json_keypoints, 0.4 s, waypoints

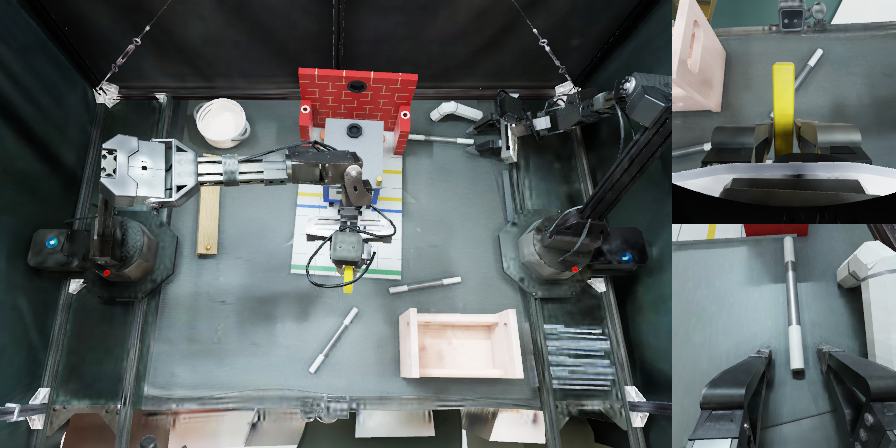R 290 -328 13, 8 82 -56, 99 -10 -1, 39. L -70 -17 153, -61 1 -79, 5 100 -2, 16. Camera -256 16 965, 33 -1 -95, -1 -100 1
{"right": {"points": [281.2, -426.7, 80.6, 261.1, -325.0, 13.4, 319.7, -331.0, 12.6]}, "left": {"points": [3.1, -18.1, 247.9, -69.0, 1.1, 152.2, -70.7, -35.2, 153.1]}}

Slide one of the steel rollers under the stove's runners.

{"right": {"points": [284.7, -426.3, 79.6, 265.0, -326.1, 10.2, 323.1, -331.7, 10.2]}, "left": {"points": [-57.1, -15.4, 197.4, -93.2, -3.5, 83.2, -94.6, -23.5, 83.3]}}
